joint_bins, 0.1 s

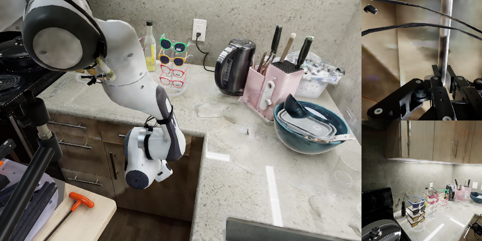R joints -56 68 5 -103 114 123 -82, 500 -335 -84, 90 14 -42, 42 6 91, 13. Camera -165 -603 613, 75 22 -63, 32 -95 5

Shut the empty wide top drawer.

128 128 128 129 128 128 128 0
